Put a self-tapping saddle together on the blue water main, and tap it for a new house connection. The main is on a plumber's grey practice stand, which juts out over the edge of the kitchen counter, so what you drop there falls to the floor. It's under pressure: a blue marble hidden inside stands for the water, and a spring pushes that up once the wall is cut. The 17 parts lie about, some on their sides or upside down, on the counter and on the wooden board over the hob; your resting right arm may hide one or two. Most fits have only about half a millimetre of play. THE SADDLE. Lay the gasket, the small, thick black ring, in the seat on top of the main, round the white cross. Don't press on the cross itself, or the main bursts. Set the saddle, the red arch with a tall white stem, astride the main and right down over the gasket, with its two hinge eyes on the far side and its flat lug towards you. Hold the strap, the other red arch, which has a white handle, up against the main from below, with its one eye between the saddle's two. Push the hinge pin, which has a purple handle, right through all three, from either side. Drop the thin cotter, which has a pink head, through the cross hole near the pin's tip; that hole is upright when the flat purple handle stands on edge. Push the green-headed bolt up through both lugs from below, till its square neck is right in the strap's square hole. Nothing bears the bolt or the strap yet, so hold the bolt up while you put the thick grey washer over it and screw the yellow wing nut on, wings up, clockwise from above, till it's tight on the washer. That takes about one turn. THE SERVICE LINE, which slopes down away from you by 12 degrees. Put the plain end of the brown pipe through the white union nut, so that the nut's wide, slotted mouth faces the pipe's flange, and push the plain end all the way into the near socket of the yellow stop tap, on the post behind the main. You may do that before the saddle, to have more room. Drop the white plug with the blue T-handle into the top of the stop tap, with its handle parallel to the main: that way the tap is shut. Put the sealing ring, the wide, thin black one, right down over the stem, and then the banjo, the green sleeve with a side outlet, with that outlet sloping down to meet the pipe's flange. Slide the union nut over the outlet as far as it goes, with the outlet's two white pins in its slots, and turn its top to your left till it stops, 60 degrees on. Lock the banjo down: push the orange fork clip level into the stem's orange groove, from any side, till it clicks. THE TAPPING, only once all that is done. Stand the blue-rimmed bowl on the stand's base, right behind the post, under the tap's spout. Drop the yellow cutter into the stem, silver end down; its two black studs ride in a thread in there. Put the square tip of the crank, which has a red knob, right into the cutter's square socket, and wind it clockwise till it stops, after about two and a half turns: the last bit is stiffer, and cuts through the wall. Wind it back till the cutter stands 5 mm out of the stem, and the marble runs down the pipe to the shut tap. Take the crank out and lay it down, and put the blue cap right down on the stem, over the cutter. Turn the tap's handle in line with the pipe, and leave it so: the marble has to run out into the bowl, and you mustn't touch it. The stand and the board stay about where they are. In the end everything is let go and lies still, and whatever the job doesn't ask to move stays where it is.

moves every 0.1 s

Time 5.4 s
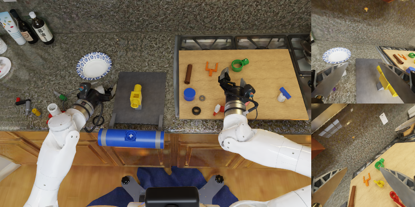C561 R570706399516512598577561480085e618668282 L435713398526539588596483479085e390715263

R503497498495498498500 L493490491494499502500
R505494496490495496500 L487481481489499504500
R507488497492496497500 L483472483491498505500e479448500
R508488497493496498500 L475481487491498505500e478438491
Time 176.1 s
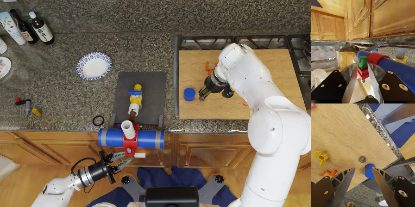C561 R542730390480596519427498432043e564629303 L461747327590501543457502590024e389701228

R501508501501499497500
R501505501
R501502501
hold
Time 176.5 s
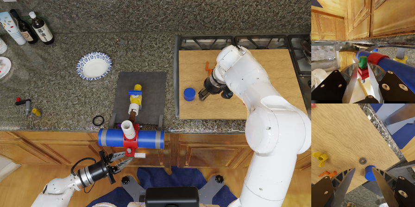C561 R542732390482596519427500431043e562630304 L461747327590501543457502590024e389701228

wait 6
R499510502
R498519503
R497518501
R496514500
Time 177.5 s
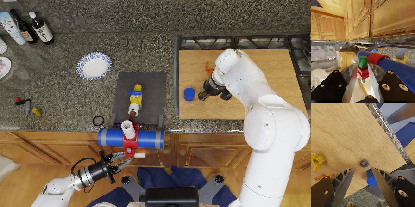C561 R542737391482596520427501432043e562632306 L461747327590501543457502590024e389701228

R496512501
R496511501
R496509500
R497505501
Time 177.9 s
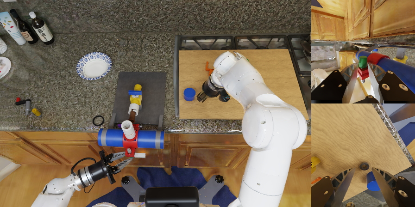C561 R541741392482596519427500432043e562634308 L461747327590501543457502590024e389701228

R497505501
R497506501
R497507501
R497507501
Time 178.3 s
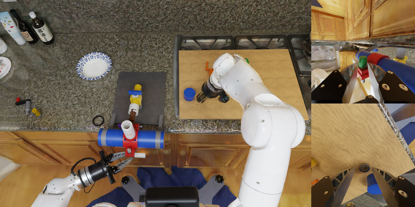C561 R541744392482596519427500432043e562635309 L461747327590501543457502590024e389701228

R497504501
R497501501
R498499501
R498499500
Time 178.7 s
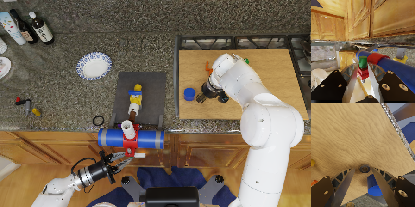C561 R541745393482596519427500432043e562635309 L461747327590501543457502590024e389701228

R498500499
R498500499
R498500499
R498499500
R498499500
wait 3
R499499500500500500460
R499500500500500500460
R499500500500500499470
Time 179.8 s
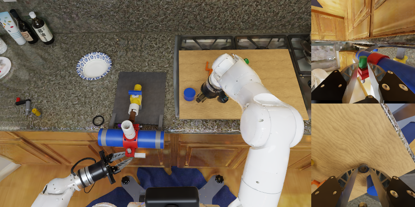C561 R540744393482596519427500432028e562635309 L461747327590501543457502590024e389701228

R500500500500500499472
R500500500500500500472
R500500500500500500472
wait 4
R501486500
R501472499
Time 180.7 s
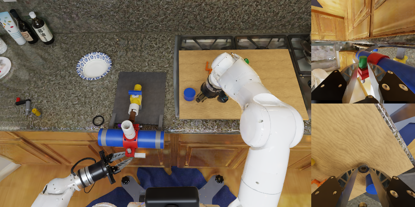C561 R540741392483597519427500431028e562634308 L461747327590501543457502590024e389701228

R509465497503504501490
R517469492505508501490
R526477484506511501490
R527481480507512501490
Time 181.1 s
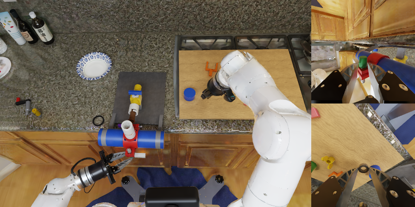C561 R547730389484595528420504440028e565625297 L461747327590501543457502590024e389701228

R521487482506510501490
R511487478505508501490
R504485472505508501490
R495484468503506501490
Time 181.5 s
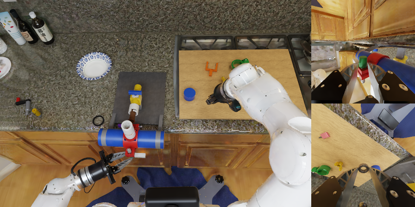C561 R550723380486592537413507451028e568618283 L461747327590501543457502590024e389701228

R488486468502504500490
R490491476501503500490
R485492477
R481492475
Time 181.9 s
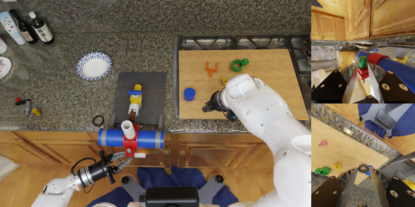C561 R545719369487591539411507454028e566613272 L461747327590501543457502590024e389701228

R479491474501500499490
R478493475
R475494474
R475494475
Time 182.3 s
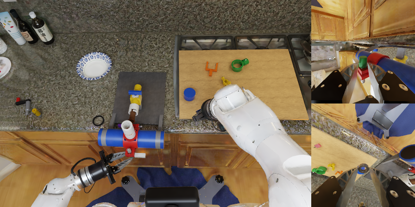C561 R535716359488591540411508455028e560611262 L461747327590501543457502590024e389701228

R474495477499499499490
R472496478
R473497479498498499490
R472499480498498499490e488500489
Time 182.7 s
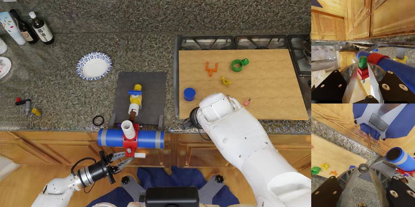C561 R524714350487592538412507454028e554610255 L461747327590501543457502590024e389701228

R469500482499498499490
R470501482498497499490
R470502484498497499490
R468501486498497499490
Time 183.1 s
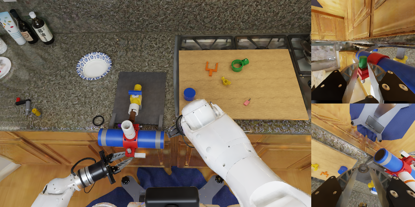C561 R511715343487593534413506450028e548610252 L461747327590501543457502590024e389701228

R469502487498497499490
R468503489498497499490
R467504489498496498490
R466505489498496498490
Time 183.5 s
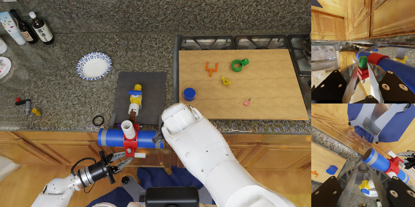C561 R498716338486594531416505446028e540611252 L461747327590501543457502590024e389701228

R466506489498496499490e490502510
R466507490497496499490e493501515
R464506489496496500490
R478504494498497500490
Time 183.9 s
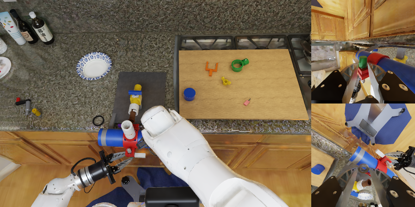C561 R485718334485595526419504442028e536612256 L461747327590501543457502590024e389701228

R479504494499497499490
R472505492498497499490e495502517
R465506490497496499490e495503523
R477504492497498500490
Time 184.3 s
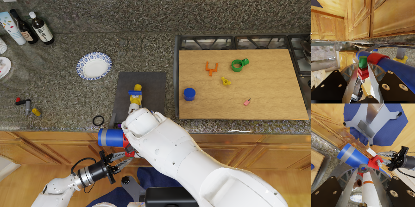C561 R474720331486596523421503439028e533613262 L461747327590501543457502590024e389701228

R480503494499498500490
R480505494499498499490e498503517
R478505493498497500490e501503523
R480503493497498501490
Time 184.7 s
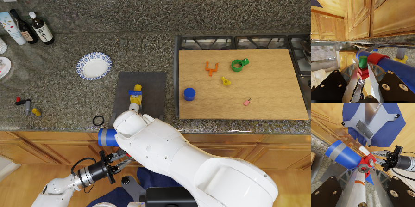C561 R466721328485597521423502437028e531614267 L461747327590501543457502590024e389701228

R485501496
R491502497500499500490e504502516
R494505498500499499490e509502521
R493505497
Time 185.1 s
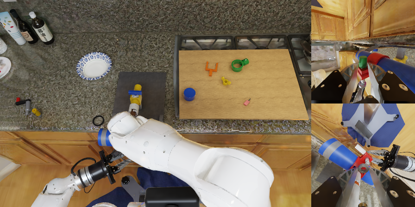C561 R463723327486597520423502436028e532615272 L461747327590501543457502590024e389701228

R493505497499499501490
R495505499e504503515
R495506498e505504518
R494505498499499500490
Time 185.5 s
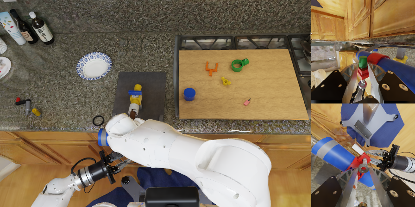C561 R461725326485597519424502435028e532616277 L461747327590501543457502590024e389701228

R496502499
hold
hold
hold
R501503500499500500490
